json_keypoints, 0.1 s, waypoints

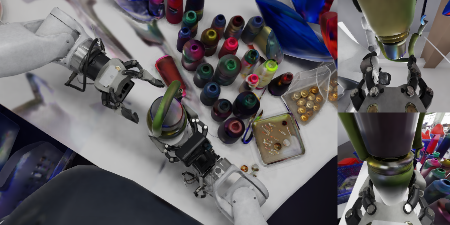R 325 69 117, 27 96 0, 96 -27 -1, 97. L 323 110 223, -11 -99 3, 99 -11 13, 77. Camera 198 -12 1013, 16 9 -98, 50 -86 0
{"right": {"points": [292.5, -46.5, 116.5, 268.7, 84.9, 117.2, 381.6, 53.0, 116.5]}, "left": {"points": [336.6, 229.7, 219.5, 371.1, 105.3, 229.1, 275.5, 115.6, 216.8]}}

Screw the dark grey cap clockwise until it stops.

{"right": {"points": [292.5, -47.3, 116.6, 278.7, 81.3, 117.2, 371.4, 55.2, 116.6]}, "left": {"points": [353.9, 226.5, 279.4, 370.4, 98.3, 269.7, 279.7, 126.2, 244.1]}}
